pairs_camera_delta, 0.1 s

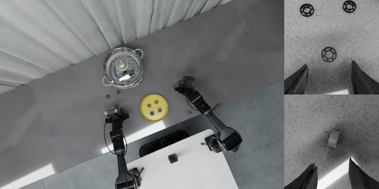R 262 -44 1136, -7 -29 95, 98 18 13, 36. L -160 109 1136, -13 -50 86, 97 -23 2, 49. Camera 1185, 0 -7 -100

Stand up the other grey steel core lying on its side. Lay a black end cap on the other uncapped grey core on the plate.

R: position x=+4 y=-22 z=-4 rotation rx=+3.5 ry=+2.0 rz=+6.9 grip=+1 | L: position x=+0 y=+0 z=+0 rotation rx=+0.0 ry=+0.0 rz=+0.0 grip=+1
